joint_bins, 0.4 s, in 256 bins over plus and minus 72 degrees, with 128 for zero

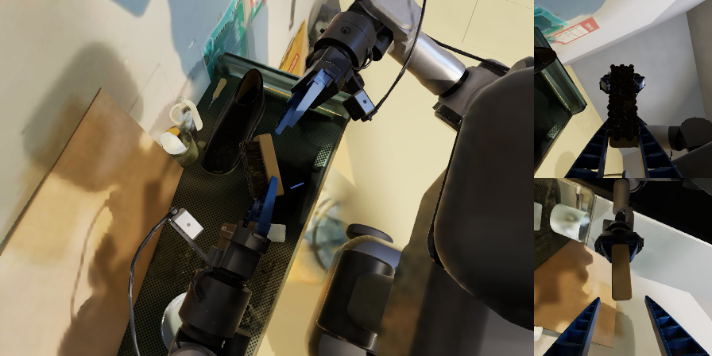R joints -3 -35 -22 -105 54 -89 -93, 300 -159 263, 16 99 1, -36 5 93, 56. L joints -18 35 -24 -113 -58 -51 -81, 285 -56 249, 3 -100 8, -37 6 93, 31. Camera 225 88 777, 12 -28 -95, -92 -40 0

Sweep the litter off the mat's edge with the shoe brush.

129 124 131 128 125 131 125 140 128 128 128 128 128 128 128 0
